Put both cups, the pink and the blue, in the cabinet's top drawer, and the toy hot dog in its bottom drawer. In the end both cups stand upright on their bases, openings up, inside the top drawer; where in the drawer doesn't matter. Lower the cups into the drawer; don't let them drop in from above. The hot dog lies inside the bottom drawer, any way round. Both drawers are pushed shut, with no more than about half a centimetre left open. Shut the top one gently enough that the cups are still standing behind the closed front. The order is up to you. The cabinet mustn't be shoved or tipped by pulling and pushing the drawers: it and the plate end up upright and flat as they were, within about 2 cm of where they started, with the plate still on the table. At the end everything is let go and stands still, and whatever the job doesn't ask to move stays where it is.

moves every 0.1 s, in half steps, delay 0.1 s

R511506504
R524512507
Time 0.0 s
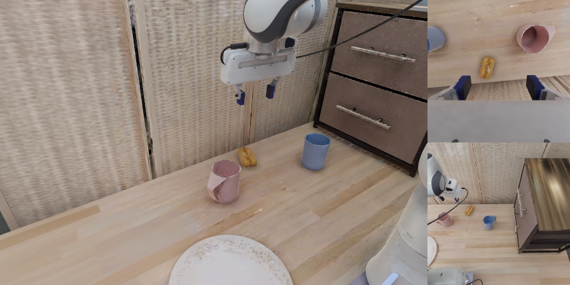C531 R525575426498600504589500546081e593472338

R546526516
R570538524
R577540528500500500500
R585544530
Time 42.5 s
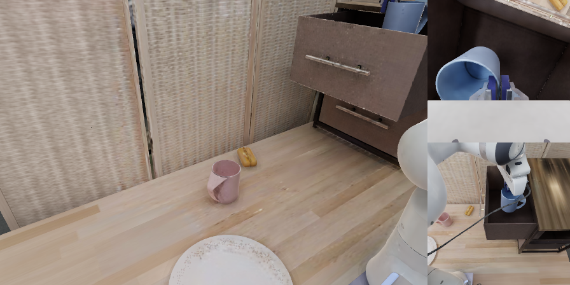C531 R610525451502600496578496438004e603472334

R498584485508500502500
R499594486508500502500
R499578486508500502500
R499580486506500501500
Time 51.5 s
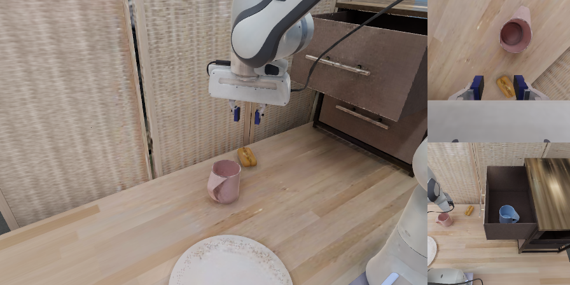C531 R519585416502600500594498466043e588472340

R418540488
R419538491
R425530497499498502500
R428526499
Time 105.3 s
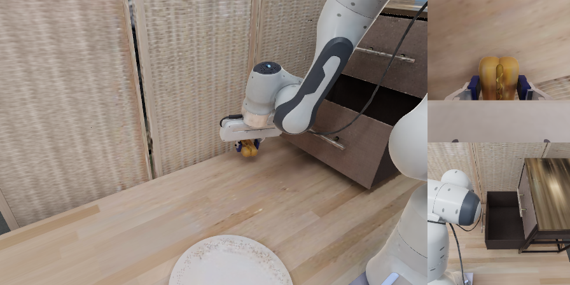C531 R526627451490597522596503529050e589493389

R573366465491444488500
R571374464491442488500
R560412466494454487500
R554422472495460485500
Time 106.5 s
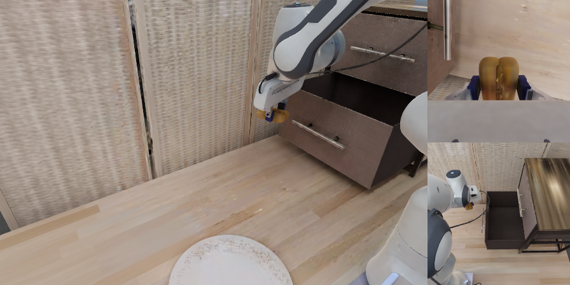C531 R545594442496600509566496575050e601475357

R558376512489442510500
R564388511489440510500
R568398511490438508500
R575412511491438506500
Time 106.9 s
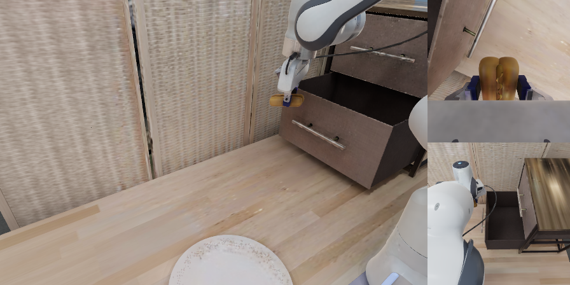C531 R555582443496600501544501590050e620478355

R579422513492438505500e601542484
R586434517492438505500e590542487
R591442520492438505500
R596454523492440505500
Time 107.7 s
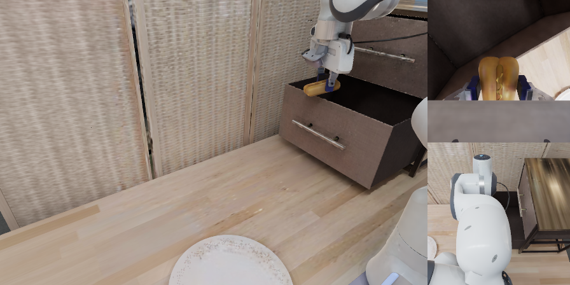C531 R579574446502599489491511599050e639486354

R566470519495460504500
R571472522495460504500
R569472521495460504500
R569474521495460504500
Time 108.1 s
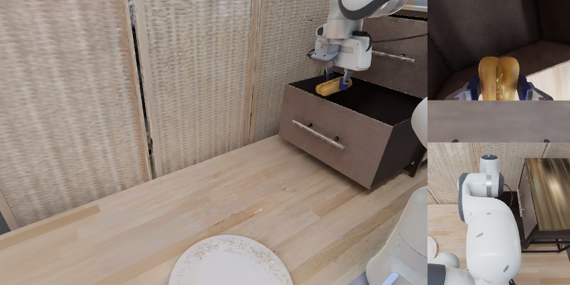C531 R589573448506599487473514595050e642488354

R563474519494464506500
R555474517496470507500
R547474515496474507500
R540474515497478505500
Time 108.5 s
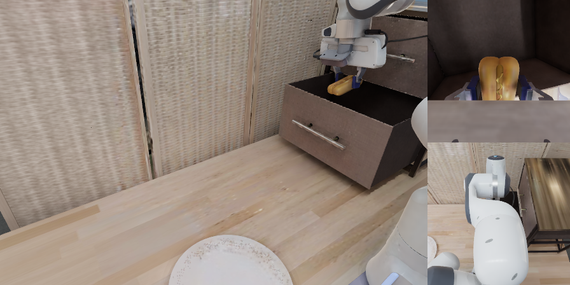C531 R597573450510598485459517590050e644490354

R535476512499480506500
R530476511499482506500
R529476510499484506500
R530476511498484508500
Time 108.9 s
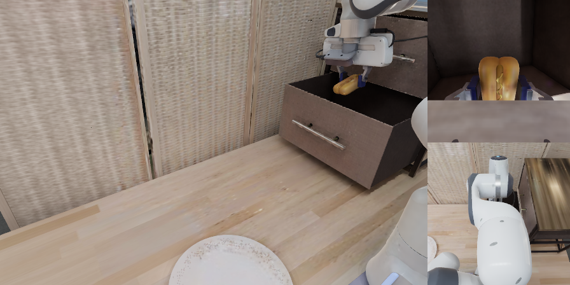C531 R601573451511598485452518586050e645491354

R530476511498484508500
R527478509498488508500
R521478508499492506500
R515478507499494506500
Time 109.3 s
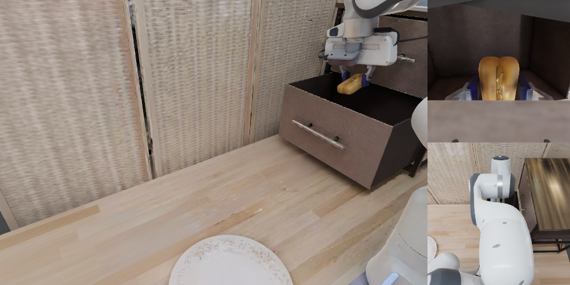C531 R604572451512598485448519583050e645491354

R512478507499494506500
R510478506500494507500
R510478506500494507500
R510478506500496507500
R510478506500496507500
R510478506500496507500
R510478506500496507500
R510478506500496507500
R509480505499496506500
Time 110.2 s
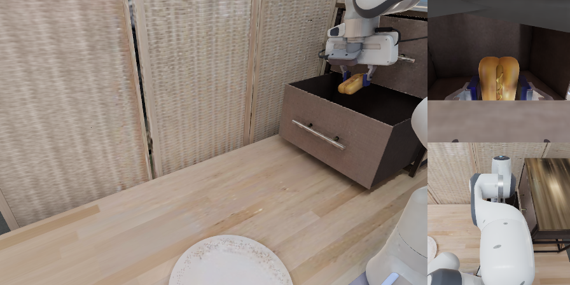C531 R604572452512598485447519583050e646492354

R506484501499498506500
R501488498
R498492496
R496494495
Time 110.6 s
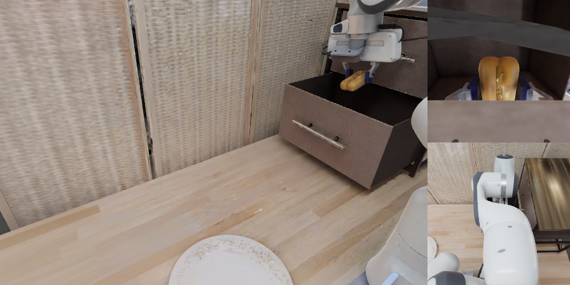C531 R606570453510598485446518582050e647492354

R496494495
R496494495
R496494495
R498496496
R499496497
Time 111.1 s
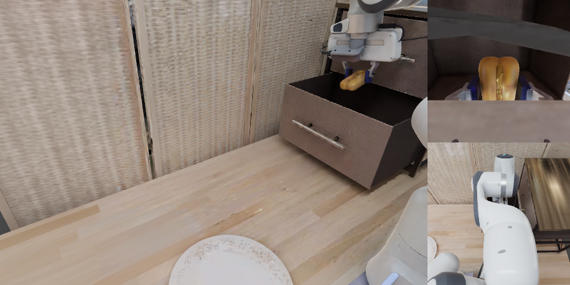C531 R605570452510598485446518582050e647493354

hold
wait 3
R503516499498500496500
R503532499495500492500
R505562499489500487500
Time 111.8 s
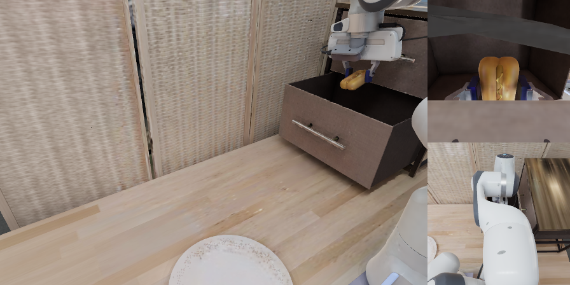C531 R605570452509598484446518582050e647493354

R506590501485500482500
R505604503483500478500
R506608509485500475500
R506606513486500473500
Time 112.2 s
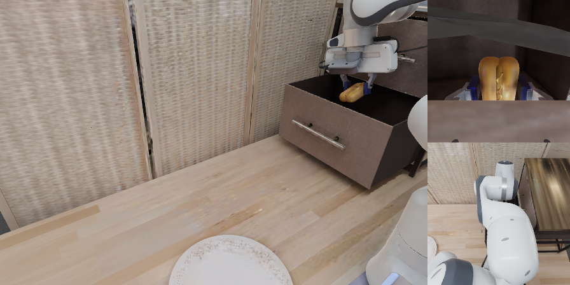C531 R606581450513596475446528580050e646493359

R509604517489502472500
R506578518493502477500
R505578515495502481500
R503582514496502484500
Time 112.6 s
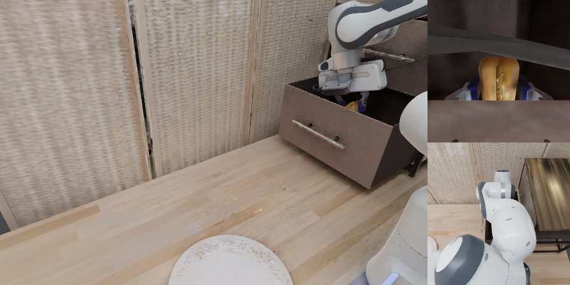C531 R607595450521592467449539577050e642496370

R503586511495502485500e480526560
R497598510496502491500e489536561
R490600508499500495500
R488594509499500497500
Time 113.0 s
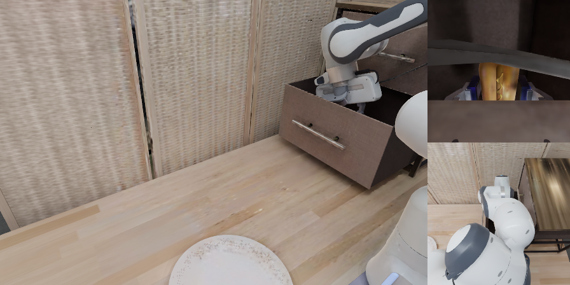C531 R608605450526589463451545575050e640498376

R486584508
R486574508502502501500
R488566509
R488558509
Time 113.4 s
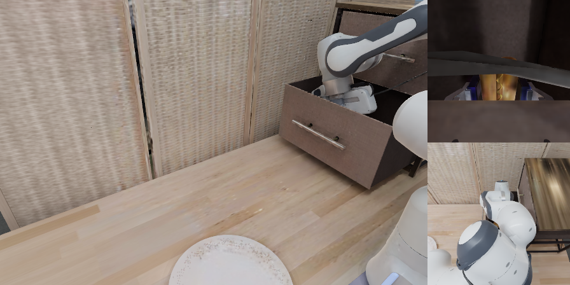C531 R608613449526588461450547573050e641503380

R488550509
R488546509
R486542508504500498500
R486542508
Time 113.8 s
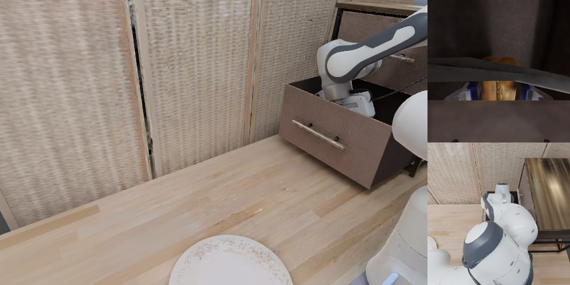C531 R607618449524589460450546573050e643506382

R487544506
R489540507
R489534507
R490528508
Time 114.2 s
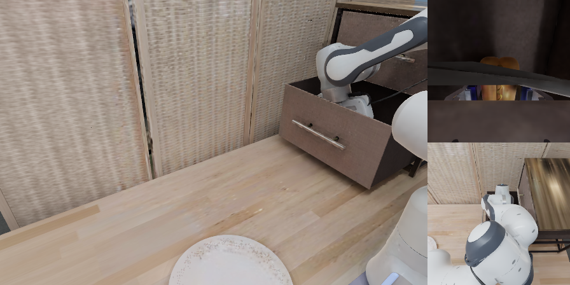C531 R607621449523589460450546573050e643507384

R490524508
R490524508507500497500
R490524505505500496500
R490524505e487502513
R490524505
R490524505
R490522505
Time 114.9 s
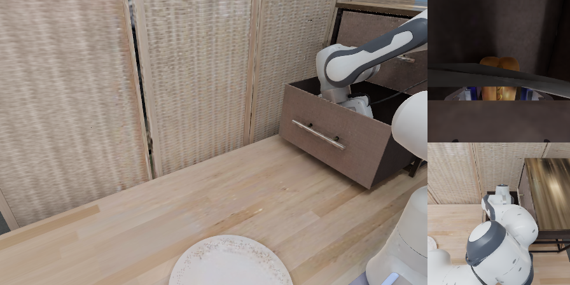C531 R607622450523589460450546573050e643508384

R491520504
R493516503
R496510502
R501506503
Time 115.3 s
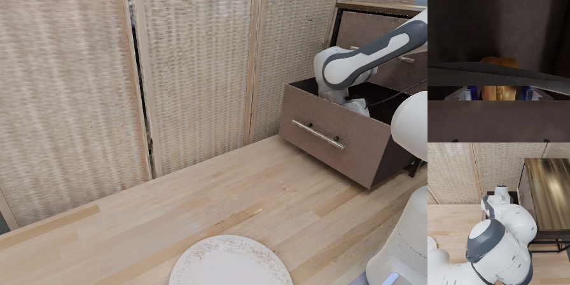C531 R605624450524589460450546574050e642508385

R502504504
R502504501
hold
hold
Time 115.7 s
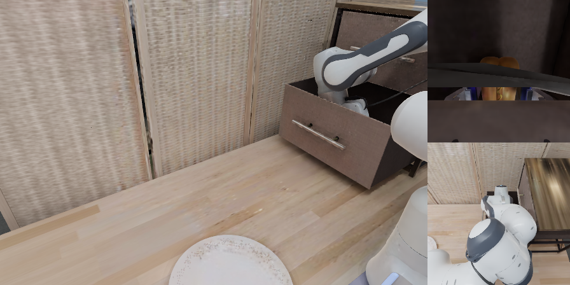C531 R606624450524589461451546574050e642508386

hold
R500502500500500500518
R498502499500500500518
R500500500500500500512
hold
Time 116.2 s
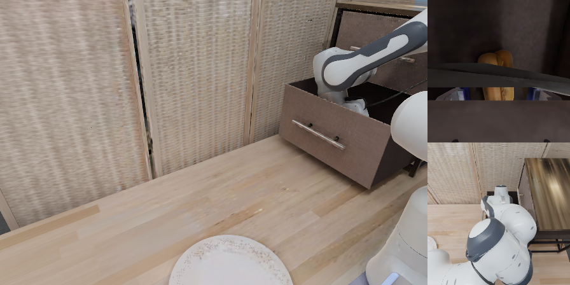C531 R606624450524589461451546574066e642508386

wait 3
R500486500
R502470501502500497500
R507428504503500495500
R509386505505500491500
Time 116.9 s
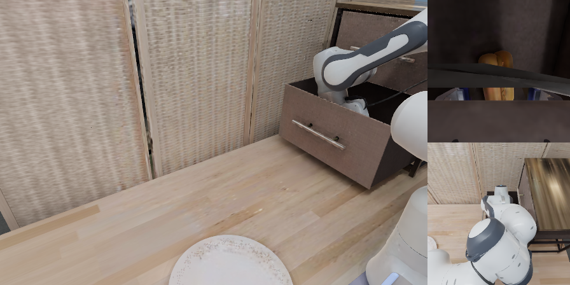C531 R606623451525589462451545574067e641507385

R511350502505500491500
R516328496503500490500
R515326486501496491500e434394416
R513330478498492492500e425396415
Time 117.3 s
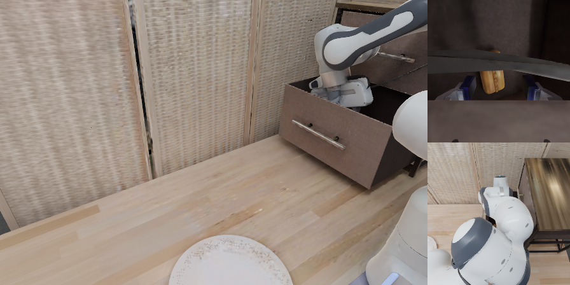C531 R606605455528590467453543577067e638499379

R505342468498480485500
R499350462500470477500
R489368456501462471500
R484384448501458468500
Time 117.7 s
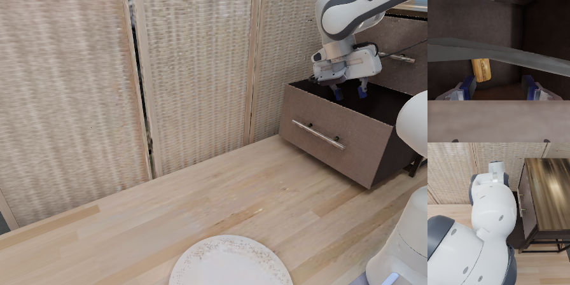C531 R605582454536589473449543575067e629486369

R477414442500456465460
R472436441502456462460
R462470442502456462460
R453492443504456463465
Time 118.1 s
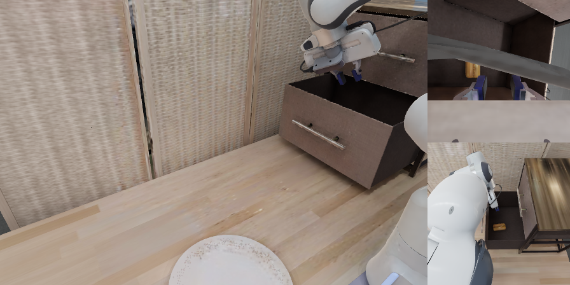C531 R598569449554583486442549565028e620479359

R447510445505458465478
R442518446507460465500
R459512459507472474500
R459518464509470473500
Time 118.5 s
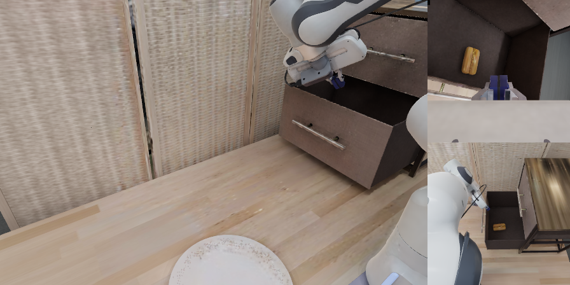C531 R588570441568573502437557552000e616477356

R454522468510468471500
R454536472511462470500
R456548476512458468500
R472560488513460466500
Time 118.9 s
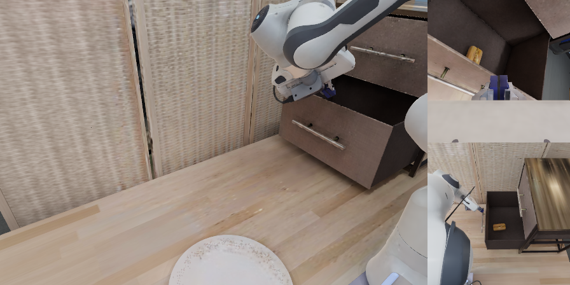C531 R580575437575563518436564543000e610476356

R488562497514464469500
R498554503511470474500e402492488
R506546509511476478500e407496488
R508536510509482482500
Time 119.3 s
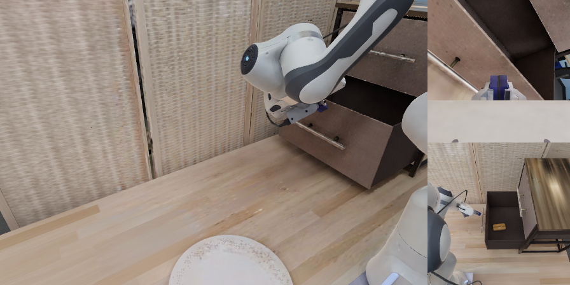C531 R577584435578552535438570534000e597474355

R507530511509484485500
R505524510508488486500
R504520509507488488500
R503516507506490490500
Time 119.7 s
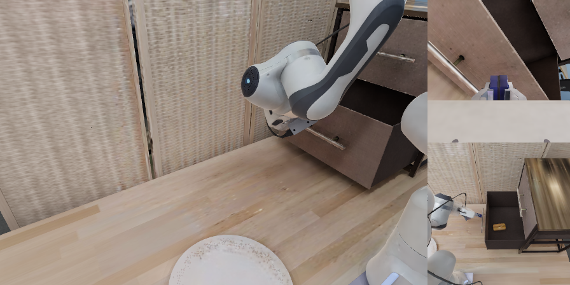C531 R578589436578546543440574531000e587474353

R503516507505492491500
R503516507506492494500
R503516507506492494500
R503510507505494496500
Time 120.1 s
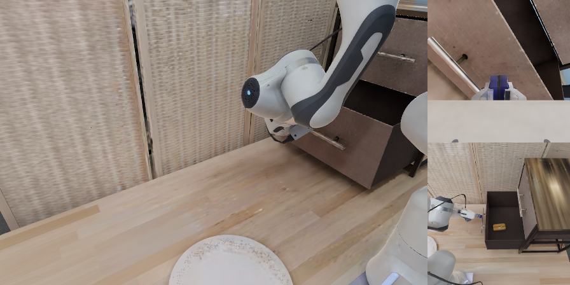C531 R578592436577542547441575529000e580475351

R502506504505496496500
hold
hold
hold
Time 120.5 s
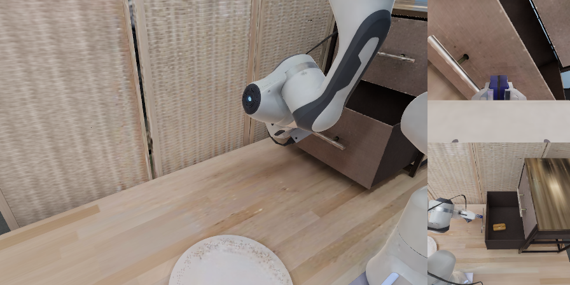C531 R579593437577540549442576529000e576476350

hold
hold
hold
hold
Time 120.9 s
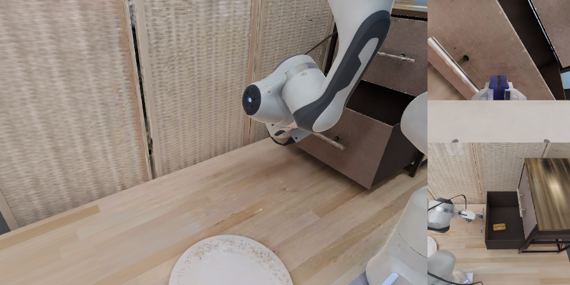C531 R579593437577540549442576529000e576476350

R503500502
R509500505
R522500513
R536500522
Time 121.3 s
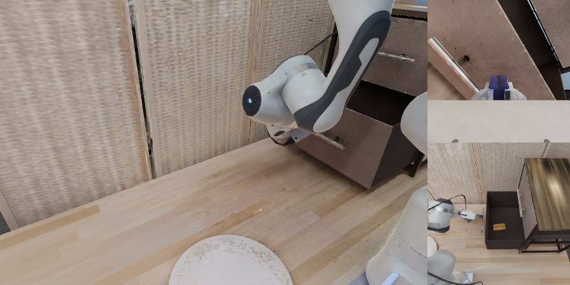C531 R578593437577539550442576529000e576476350

R553500532
R565500539
R579502548
R587500550
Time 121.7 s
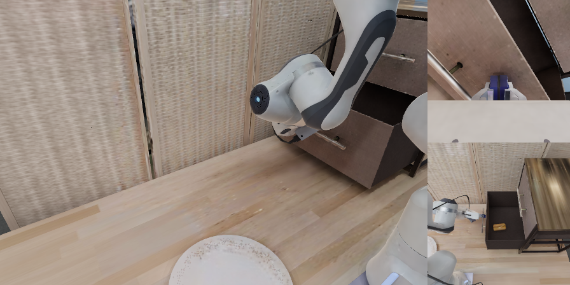C531 R584593441577539551442576529000e576476351

R573500542
R579498543e474508508
R582496550
R573492546
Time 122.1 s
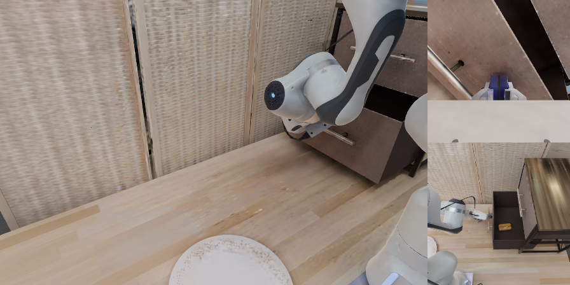C531 R593594446576541551440575528000e576476353

R581490551
R587490557
R576490548
R584488555
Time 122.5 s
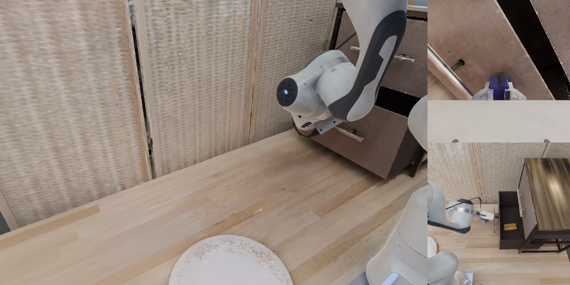C531 R602594452576541551440575528000e572478355

R587488557e447530533
R575488550e453528532
R582488554
R585488556502504497500
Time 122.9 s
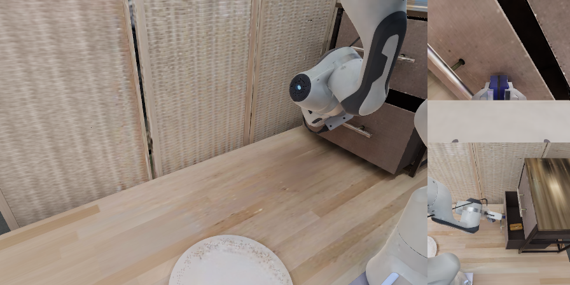C531 R611595457576542550440575528000e567480358

R573488549
R573488549502504497500
R567490548503504495500
R559490545e475530541
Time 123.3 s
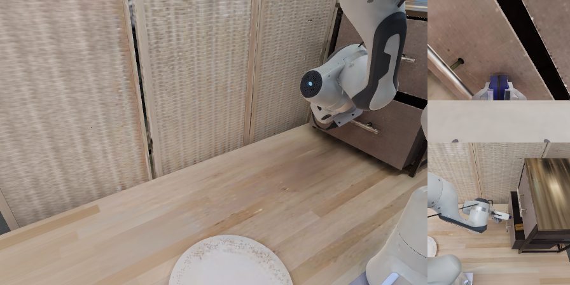C531 R619594462576542550440575528000e564484363

R556490543
R549490539
R547490535
R538490530
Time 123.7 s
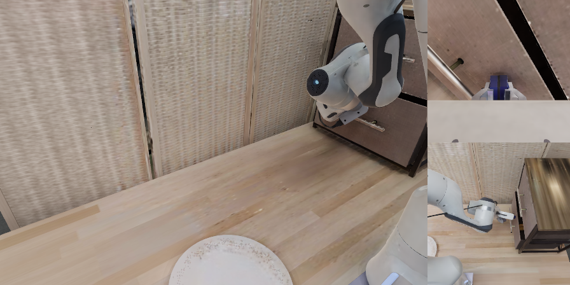C531 R625594466577541549441576528000e562486367

R535490528
R533490527
R533490527
R530490528e487520522
